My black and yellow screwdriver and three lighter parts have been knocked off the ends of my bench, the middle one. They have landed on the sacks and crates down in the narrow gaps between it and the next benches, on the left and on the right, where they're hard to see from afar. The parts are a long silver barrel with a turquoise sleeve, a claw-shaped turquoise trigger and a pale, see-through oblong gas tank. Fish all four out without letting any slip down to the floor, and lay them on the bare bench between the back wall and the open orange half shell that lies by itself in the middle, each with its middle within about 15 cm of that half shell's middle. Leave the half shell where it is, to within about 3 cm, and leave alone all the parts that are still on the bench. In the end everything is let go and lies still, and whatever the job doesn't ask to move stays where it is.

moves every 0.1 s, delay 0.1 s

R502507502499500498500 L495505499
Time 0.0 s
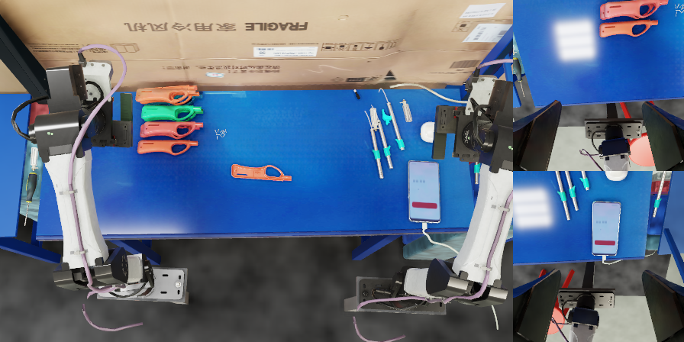C574 R601761339502589545600499497087 L424759345502589546600501494087

R505514503497501496500 L490510498499499500500
R510526506494501493489 L481519496498499500492
R514532508493502489489 L474523494498499501492
R517537511492502487486 L472524493499501501490
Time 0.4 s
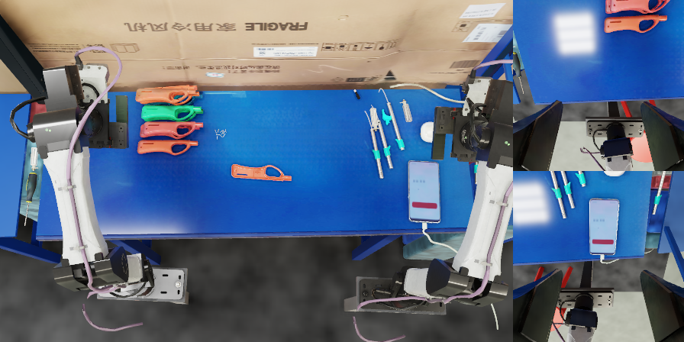C574 R602766340504591540600497496080 L420765345501591541600501497082

R519539513492502485492 L473522494501502501494
R521539515492502485488 L473520495502503501492
R521539515492502484492 L473520496502503501494
R522538514493502484488 L473521496502503501491
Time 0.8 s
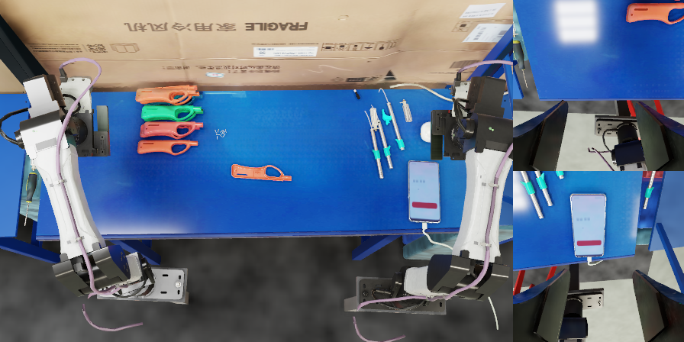C574 R606780342515594530599486496065 L409776342499594535600501500071

R522538513492502484492 L474523497501503501494
R522538513492502484488 L473524497501503501492
R522538513492501483492 L472525498500503501495
R522539512491501483487 L471528498499503501491
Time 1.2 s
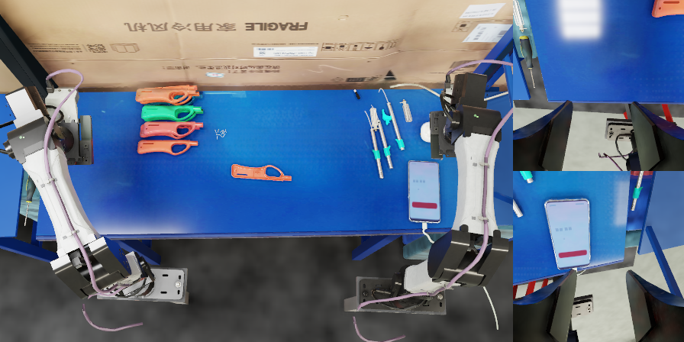C574 R611793345527594520596473497051 L400785340497594533600502502061

R522538511491501483492 L471531499498503500494
R522537511491502483488 L471533498498502500491
R522537510491502483492 L471532498498502500494
R524535508491501485488 L471531498498502500491
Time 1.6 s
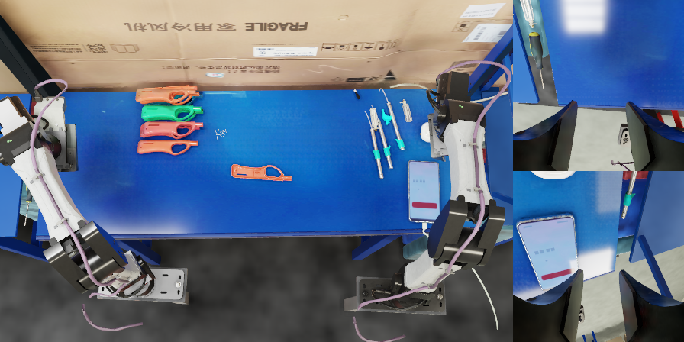C574 R617807349539592510592461499036 L390795338496595530600503503051

R527533507492501486493 L470531498498502500494
R533527504494501488500 L469532497497502500492
R538522502495501490500 L470533495497501500495
R546518499496501493500 L470533495497501500491
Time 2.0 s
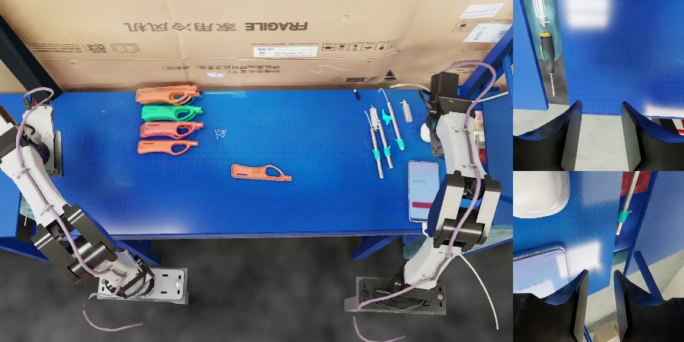C574 R622818352547588505588453502027 L380805337495596526600504504041

R549517498496500494500 L470533494496501500494
R541520497496499497500 L468532495496501501493
R532522497496498500500 L468530496497501501500
R520517497496498501500 L475520497498501501500
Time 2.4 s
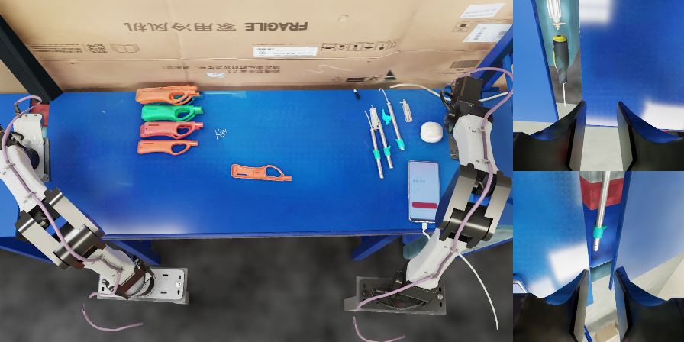C574 R636823352550587503587450500027 L371815336496597523600503505032

R510512497496498501500 L476514500
R502508496497498501500 L477509503
R500506496497498501500 L476507505
R499506495496499502500 L477506504
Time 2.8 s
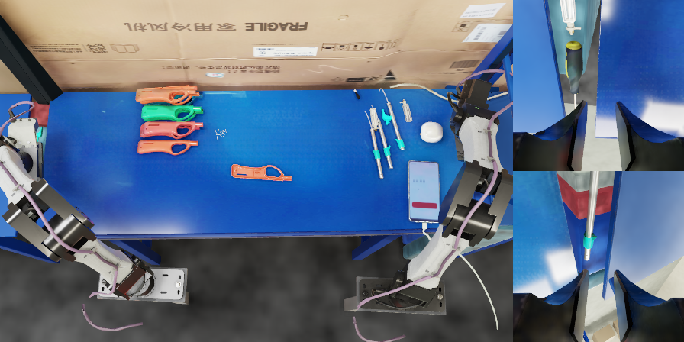C574 R640825352551586503586449501027 L365822336496598522600503505030

R499505495496499502500 L484502502
R499505495496499502500 L487502502
R499505495496499502500 L490503502
R499505495496500502500 L489504502
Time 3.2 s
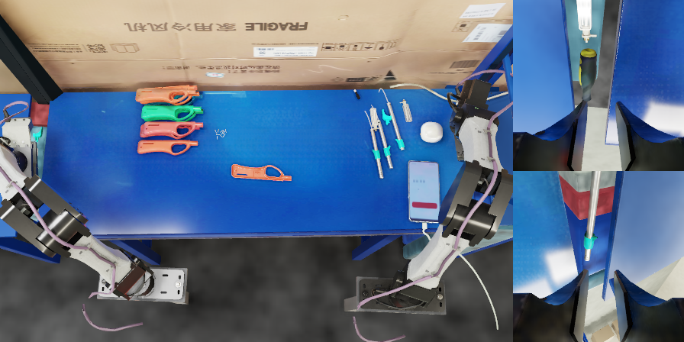C574 R640825352550586503586449502027 L361824337495597522600504505030

R499505495497500502500 L489505501
R499505495497500502500 L488505502
R499505495497500502500 L488504502
R499505495496500501500 L491503502
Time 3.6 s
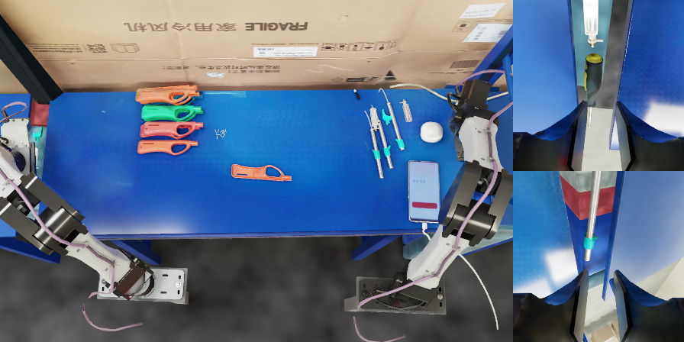C574 R640825352550586503586450502027 L359826338495597522600504505030

R499505495496500501500 L493500501
R499505495497500501500 L495499501
R500503495497500501500 L495499500
R500503495497500501500 L496499500
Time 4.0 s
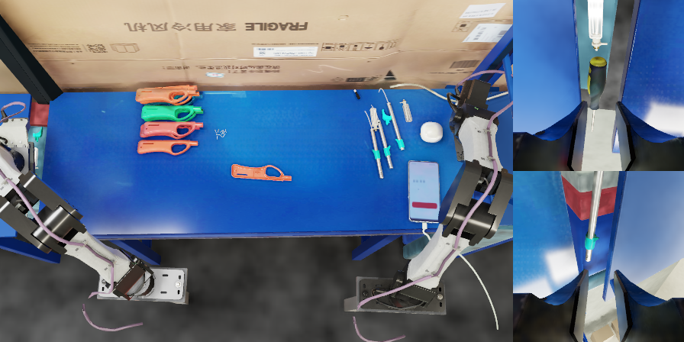C574 R640826352550587503586450502027 L358827338495597522600505505030

R499503495497500501500 L496499500
R499503495497500501500 L496499500
R500503495497500501500 L496499500
R500503495497500501500 L496499500
R500503495497500501500 L496499500
R499503495497500501500 L496499500
R499503495497500501500 L498499499
R500503496
R500503496
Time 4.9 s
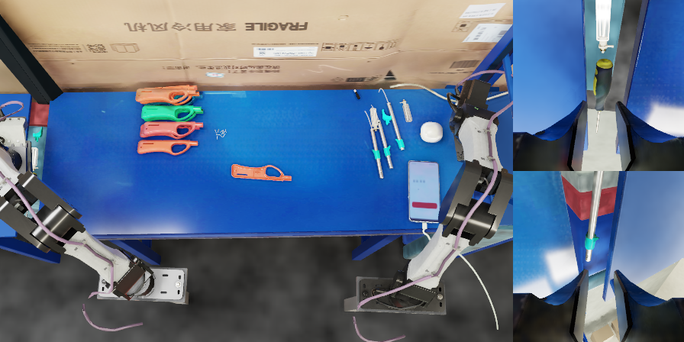C574 R640826352550587503586450502027 L356826339494597523600506505030

R500503496
R500503496
R500503496
R500503496
R500502496 L502501499
R500502496 L502501499
R500501497 L502501499
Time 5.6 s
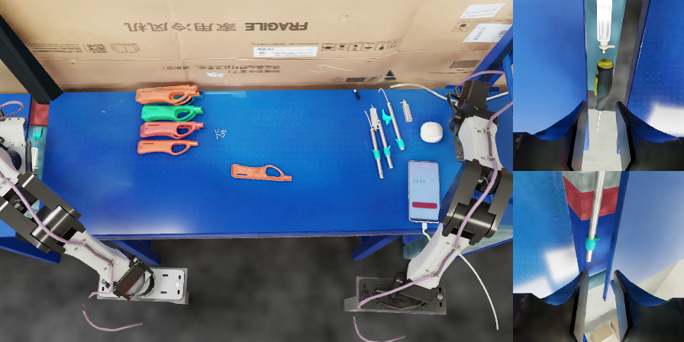C574 R640826352550587503587450503027 L356826339493597523600506504030

R499500497 L502500499
R499500497
R499500497
R499500497
R499500497
R502508498500499503494 L501508500499501500500
R505516500502498505494 L501517500498502499500
R507523501503498508500 L500523500498502499500
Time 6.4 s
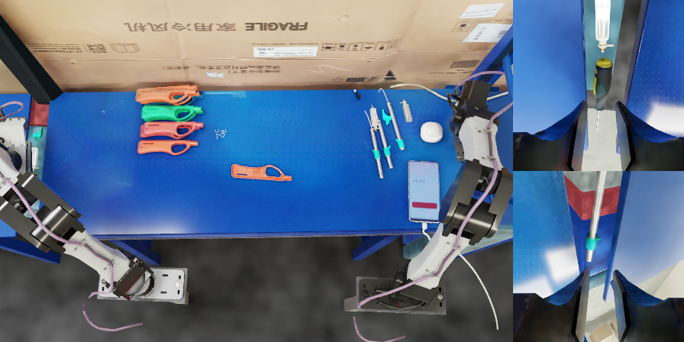C574 R640827351548587502587451503023 L356827338494597522600505504030

R508525504504498509500 L500526500
R505518508505498506500 L500519500
R503515509505498507500 L500516500
R501513509505498507500 L500515500
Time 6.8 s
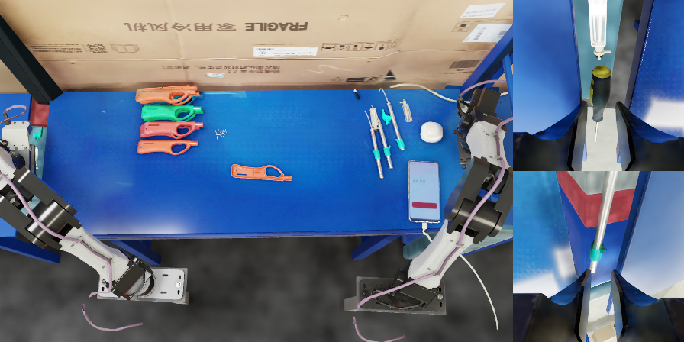C574 R642834350541591502591459503022 L356832338497598520600503503030

R502513508504498508500 L501515500
R503512508504499507500 L500516500
R502510509503498506500 L500516500
R501507511504498504500 L500515500
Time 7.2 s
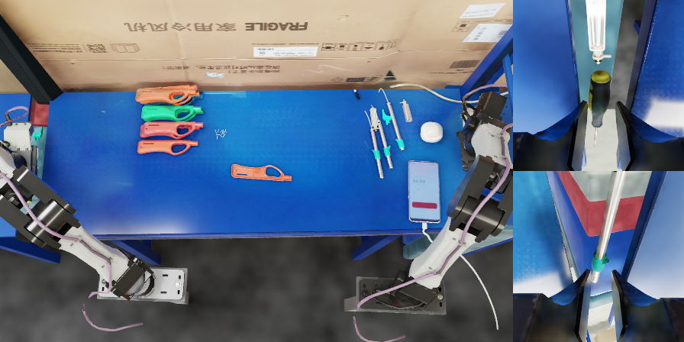C574 R643837349535594503594465503022 L357834338497598520600502502030

R500507512504498504500 L499512500
R500508511504498505500 L499510500
R500508511503499505500 L499508500
R499506510503499504500 L499508500
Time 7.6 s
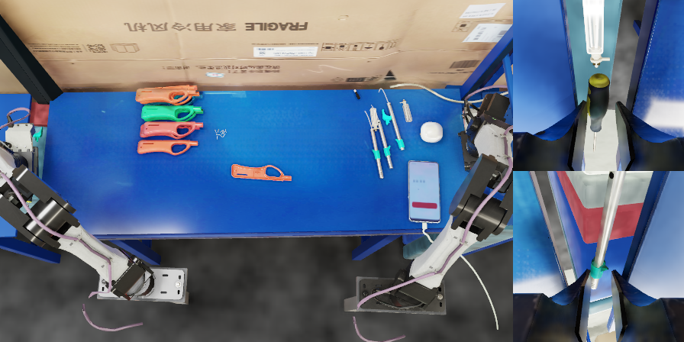C574 R644839349533594503594467503021 L357836338498598520600502502030

R497504510503499503500 L499508500
R497503509503499503500 L498508500
R497503509503499503500 L498508500
R497503510503499502500 L498506500
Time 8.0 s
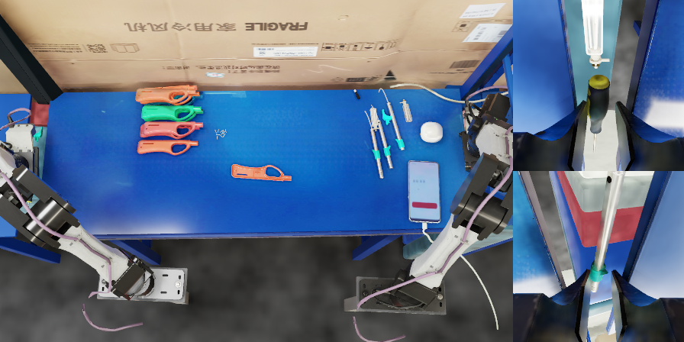C574 R645840349532595503595468503021 L357836338498598520600502502030

R497503509503499502500 L498505500
R497503509503499502500 L498505500
R497503509503499502500 L498504501
R497503509503499502500 L498504500
R497503509503499502500 L498504500
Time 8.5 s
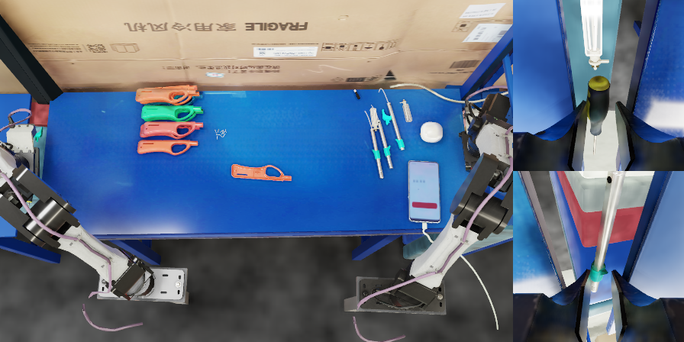C574 R645840349532595503595468503021 L357837338498598520600502502030

R497503509503499502500 L498503500
R497502508503499502500 L498503500
R497502507503499502500 L498502500
R497502507503499502500 L498502500
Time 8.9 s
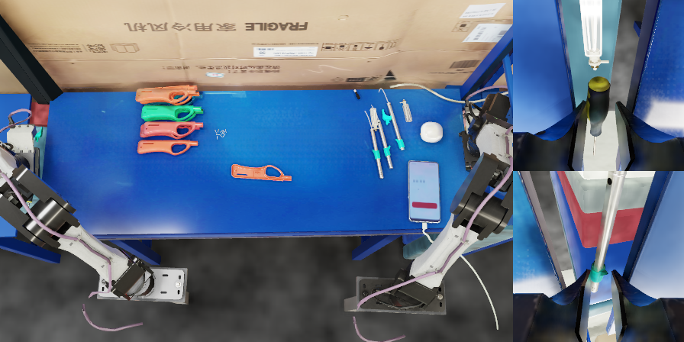C574 R645840350531595503595469503021 L357837338497598520600502502030

R497502507503499502500 L498502500
R498502507503500502500 L498502500
R498502507503500502500 L498502501
R498502507503500502500 L498502501
R497502507503499501500 L498501500
R497502507503499501500 L497501501
R497502507503499501500 L497501501
R498502506 L497501501
R498502506 L498501501
R499502506 L497501501
R499502506 L498501501
R498502506503500501479 L498501501499500502470
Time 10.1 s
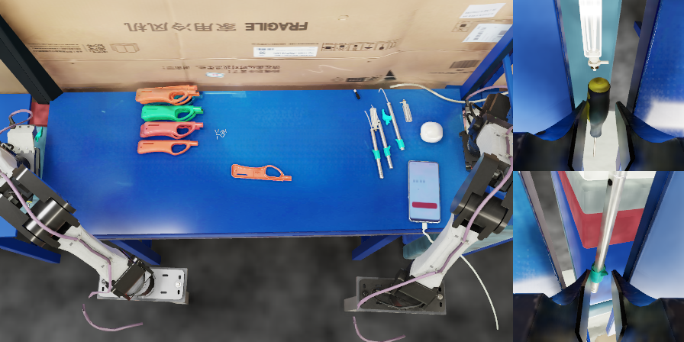C574 R645840350531595504595469503021 L357838338497598520600502502030

R498502506503500501479 L498501501499500502470
R501501506502500500489 L500501500499500500478
R502501506502500499489 L501501499499500500478
R502501506502500499489 L501501499499500500478
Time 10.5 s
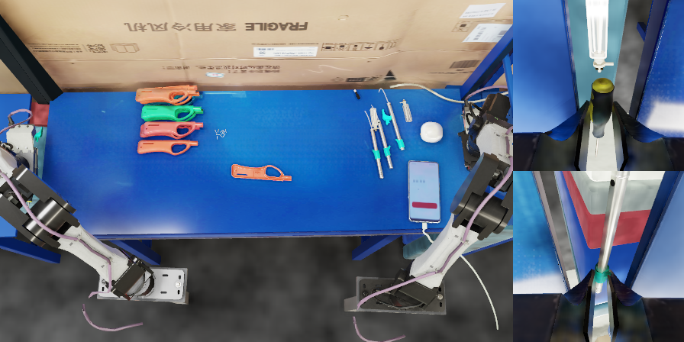C574 R644840350529596504596471504012 L356838338496598520600504502023

R501499505502500497490 L503493499
R500497504503500494490 L505484499
R500495502503500492490 L505472498
R499493501503501490490 L505460497
R499490501503501489490 L509448498
R498488500503501489490 L513438499501499501490
R498486500503501490490 L526440500501497501490
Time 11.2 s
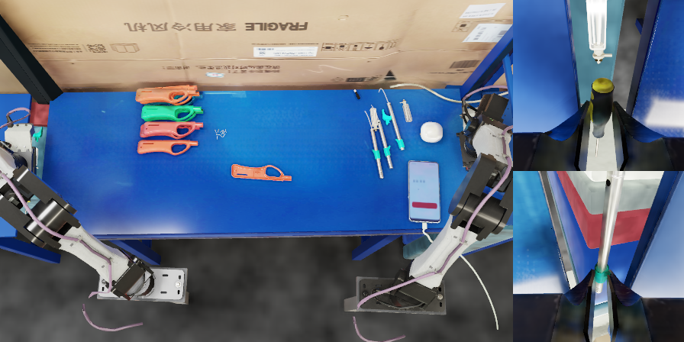C574 R644840350534594505594465504012 L357833337496598519600504502023

R497484499502501491490 L539448500500496501490
R496483499502501492490 L545459499500494499490
R495481499502501492490 L551471497499491498490
R494479498502501492490 L553478496498487497490
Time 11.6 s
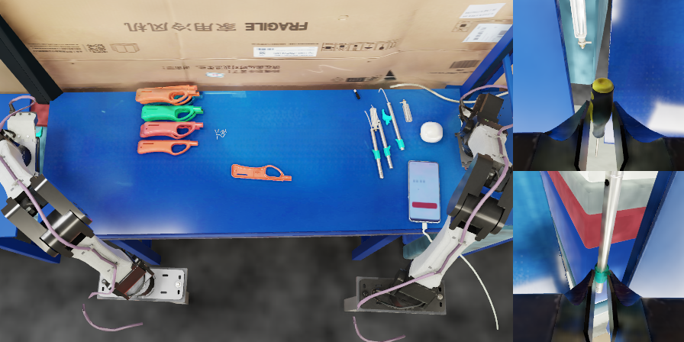C574 R644839350540592505592460504012 L364821340493597522600507503023

R495477498503501493490 L552481497498485497490
R495475497503501493490 L551481501499482498490
R496473496502502492490 L550483503499480499490
R498471496502502492490 L548485503499478499490
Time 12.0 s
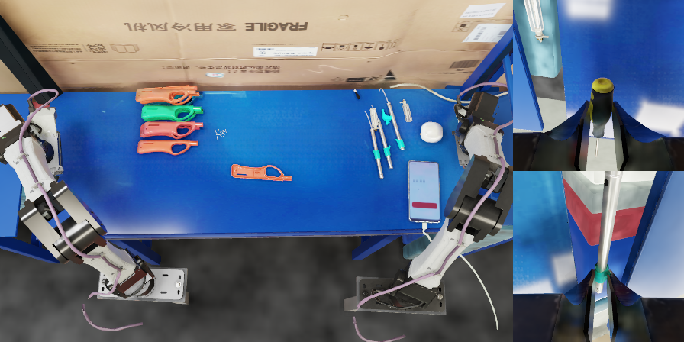C574 R643838351542590507590457505012 L379819341493598520599505512023

R500468495502503491490 L548486503499477499490
R501465493501503490490 L548487502500476500490
R502463491501503490490 L547486502500476500490
R503462491501504489490 L546486502500476500490
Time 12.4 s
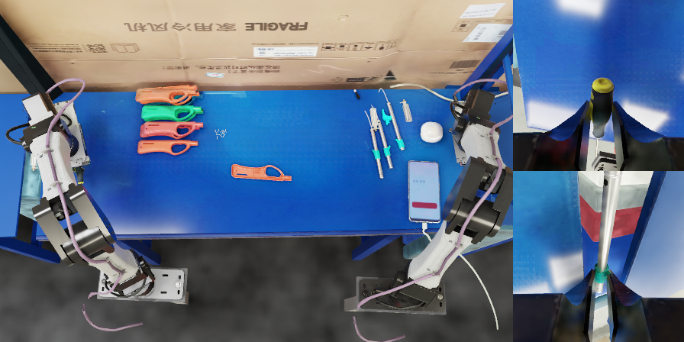C574 R641835353544590509590456506012 L394818345490598517596505527023

R503461491501504489490 L545486503500475501490
R503461490500504488490 L544487501500475501490
R499461490501503489490 L545487500499475500490
R496460491501502489490 L544487499499475500490
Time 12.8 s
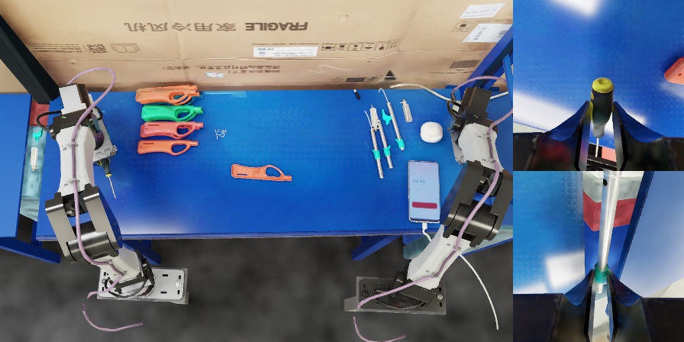C574 R639831352546588508588454507011 L408818349487598516591505542023

R494460491502502490490 L542486499499475501490
R490462490501501490490 L542485502500475501490
R487464488501501491490 L541485505500475501490
R486466486501500491490 L539486507500475501490
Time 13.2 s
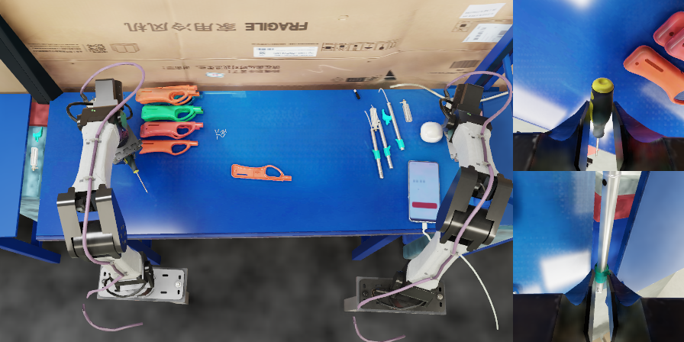C574 R634826353547587511587452509011 L423817351485598513582505557023

R485469485501500492490 L539489507499475501490
R484471485500499493490 L540491504498475502490
R485473486499499493490 L539491503497476502490
R484475487499499494490 L539490503498476502490
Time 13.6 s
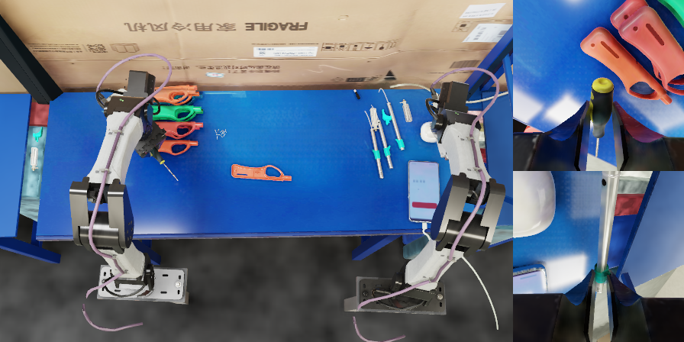C574 R627822354547587514586451514011 L437816355483598511570504571023

R483477488499498494490 L539490504498475502490
R484477489500498495490 L537490502497476502490
R483477491500497495490 L538492501497476502490
R482478493500496496490 L537494498496477503490
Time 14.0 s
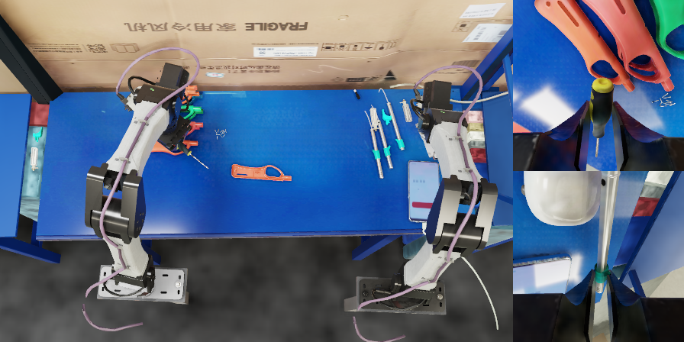C574 R619821354545588515585453521011 L451816359482598508557503582023

R482479494500496497490 L535495496496478503490
R481479496501496498490 L536498494496479503490
R480478498501495499490 L535500492497479503490
R480478500502495499490 L535501491496480503490
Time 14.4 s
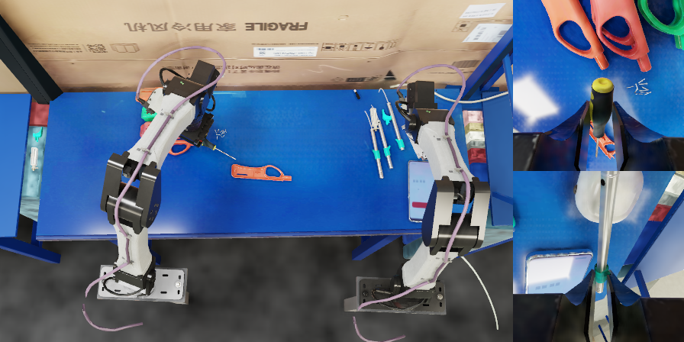C574 R611821354543589516584454530011 L465818361481598505543504590023

R479478501502495500490 L535504490496481503490
R478479501501494500490 L536506490496482503490
R480479500501495500490 L532506488496483502490
R476481501500494500490 L523513487496486502490
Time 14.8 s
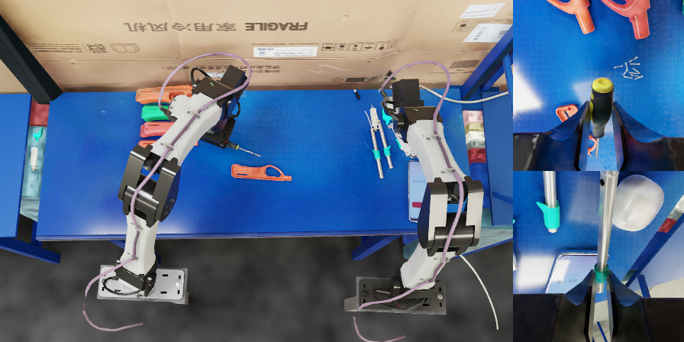C574 R603820357538590519582457537011 L478822361480598503530504595023

R472483501499492500490 L515519487496489502490
R468485502498491501490 L507520489496491501490
R466488501497490501490 L503520491497494501490
R468491500496490501490 L501513490496495501490
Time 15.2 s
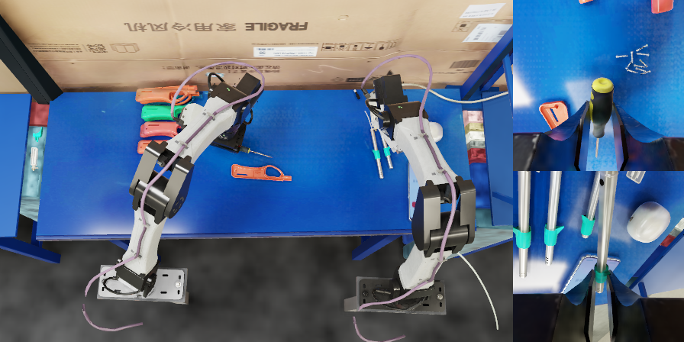C574 R592817360532592523580461546011 L483828360479598500523505597023

R469491499496489501490 L501505491497496501490
R469491500496489501490 L501502491497497501514
R468490501496488501490 L501502491497497501512
R468490502496488500490 L501498491497497501511
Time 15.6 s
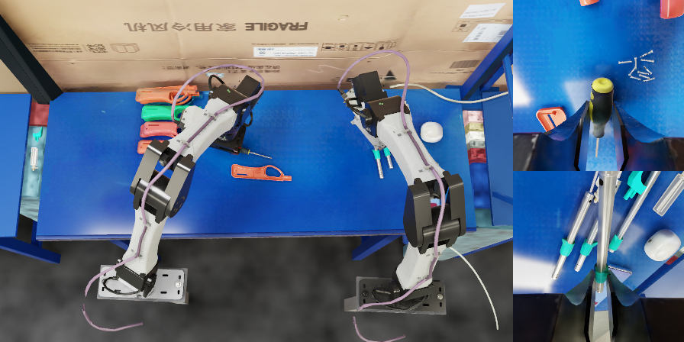C574 R579817362525594524575466556011 L483830360479598500522504598028

R468491501496488500490 L500493489496497501500
R469491501496488500490 L499480488495498501500
R469491500496488500490 L499467488495498501500
R469491500496487500490 L490458487496501502500
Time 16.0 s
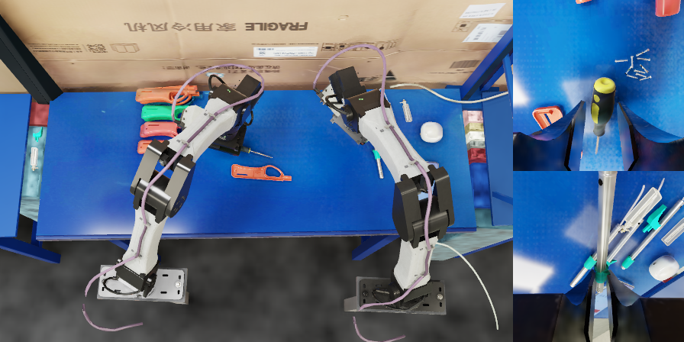C574 R567817366518595524569471567011 L484829361479598501521503598034

R469490500496487501490 L479455484497504503500
R473491499496488500490 L463461480498508505493
R478492499496489499490 L452461481500511506493
R482493498496490498490 L444466482502513507495
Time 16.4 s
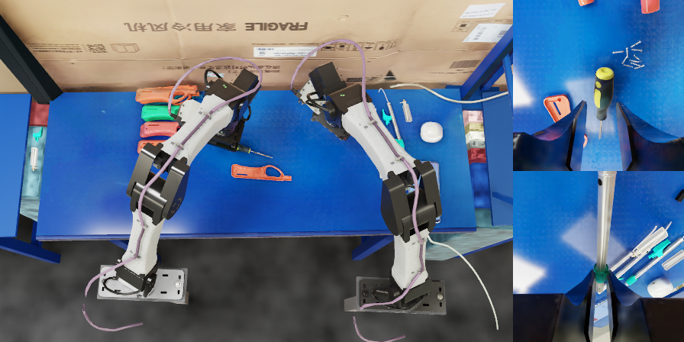C574 R555817368510597523560475576011 L481822360479598502525504597030

R483494497496491498490 L444473486502515508495
R482494497496490498490 L447478489503517507495
R482494497497490498490 L450480492504518507500
R482495497497490497490 L450482492503519506500
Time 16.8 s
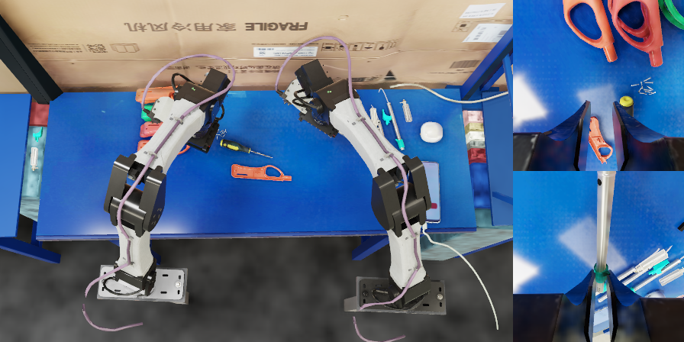C574 R547817370506598521553479582011 L464818358475597505537504593023

R482496496497489497490 L450482493503520506500
R483497496497489496490 L451483494503520506500
R484498496496489496490 L451486493502520506500
R484498496496489496490 L452487493502520506500
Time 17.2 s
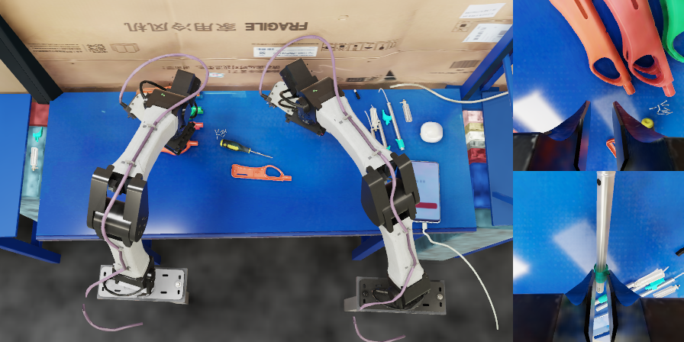C574 R539819371502598519544482588011 L449817357474596511551504586023

R485499496496489495490 L452488494502520505500
R485499494496488495490 L452488494502520505500
R485500494496488495490 L453488494502521505500
R485499494496488495490 L455488494502521505500
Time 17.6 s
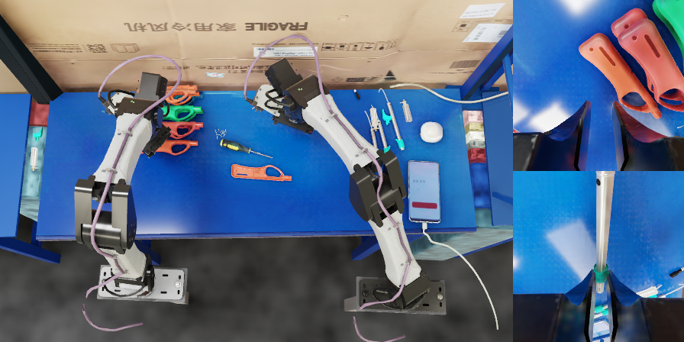C574 R531821372501599517534484593011 L434817356473595515564506577023

R487500494496488495490 L457489495501521504500
R488502494496488494490 L458489495501521504500
R490503493496489494490 L459490496502521503500
R494507493497492495490 L460490495502522503500
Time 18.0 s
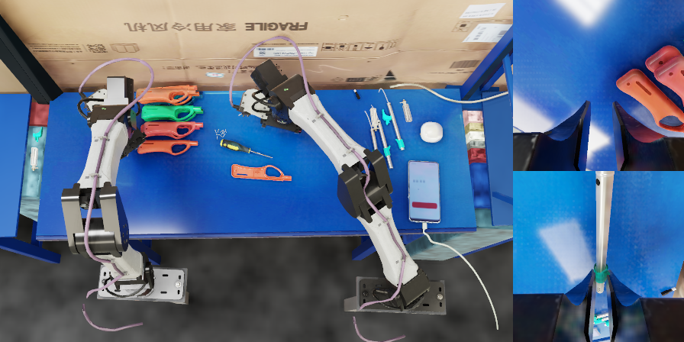C574 R524824373499599514523486596011 L418818355472594517575510565023

R500510493497494495490 L460489496502522502500
R503512494498496495490 L461488498503522502500
R505514495499497495490 L461489498503522503500
R505516496499498496490 L461490497502522503500
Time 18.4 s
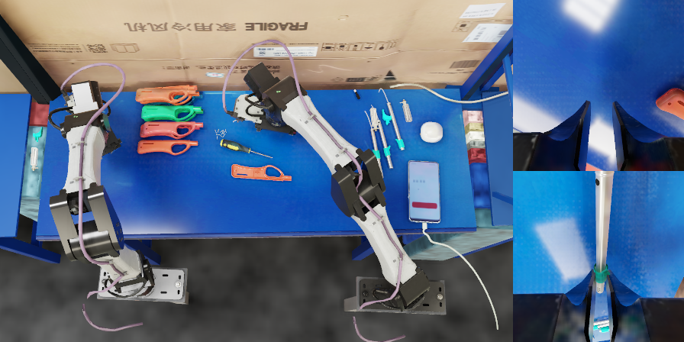C574 R521827372500599512518489598011 L403819353473594521584513552023

R503515497500499496490 L461491498502522503500
R502509499501499497490 L461492499502522503500
R502504499502499497490 L460493501502522502500
R503501498501499497490 L460494503502522502500
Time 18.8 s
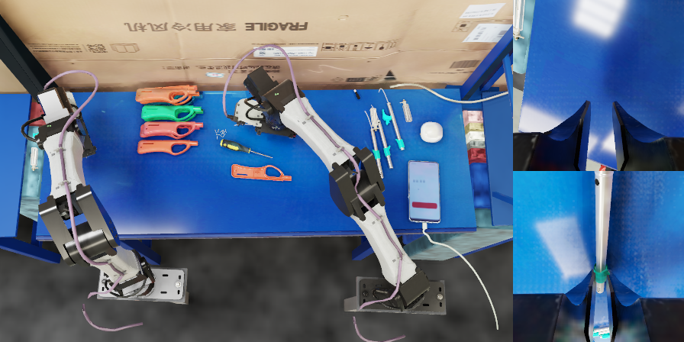C574 R521831372500599510517490598011 L389818351475594525591515537023

R504501498501499497518 L459495505502522502500
R504500497501499497518 L458493507503522503500
R504500497501499497515 L458491509504522503500
R504499493 L458496511504518503500
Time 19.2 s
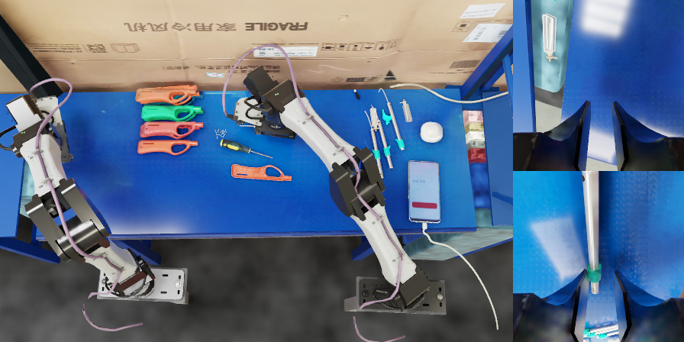C574 R522831373501599513516487598026 L376820350478594527596516521023

R504496492 L459501514504515502500
R503494492 L462504515504512502500
R503482492 L467508516504509501500
R504470492 L471509516504507501500
